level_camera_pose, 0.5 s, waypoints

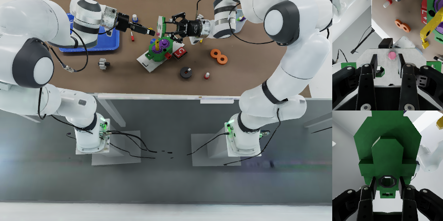R 7 770 649, -91 -34 -25, -6 69 -72, 40. L -56 793 640, 94 33 -11, -17 69 70, 36. Camera 1001, 1 95 31, 100 -1 0
R502692412409466475494569428040 L486698410594533489483569570036

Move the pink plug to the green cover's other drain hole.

R502692412409466475494569428001 L490701410594533488484570570036
